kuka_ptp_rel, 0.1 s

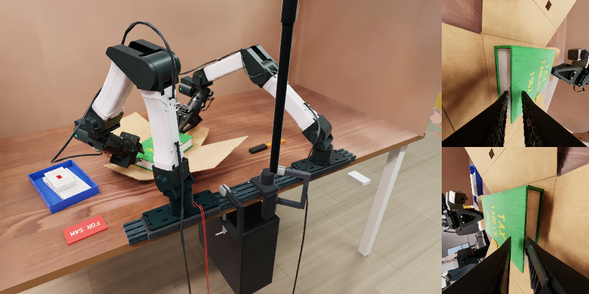R joints 28 142 116 -55 -49 4, 385 97 54, -27 71 -65, 34 -56 -76, 20. L joints 31 92 41 -32 46 -4, 278 282 52, 45 -58 -68, 37 -57 73, 20. Camera -592 453 565, 76 -42 -49, -48 -88 0

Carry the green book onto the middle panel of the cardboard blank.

R: PTP_REL {A1 -0.48, A2 -0.07, A3 0.12, A4 -0.34, A5 -0.24, A6 -0.49}
R: GRIP(34.1)
L: PTP_REL {A1 0.75, A2 -0.12, A3 0.27, A4 -1.16, A5 0.03, A6 1.31}
L: GRIP(33.6)
